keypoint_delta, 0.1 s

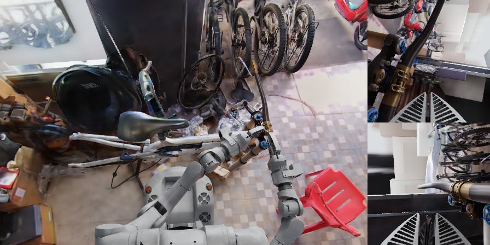R 431 1140 450, -7 14 99, -1 99 -14, 23. L 395 1147 495, 83 18 54, 7 -98 21, 3. Camera 2434, 1 91 42, 100 -1 0

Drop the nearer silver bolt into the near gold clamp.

R498501508502505499501496500 L499499502500504499501495501
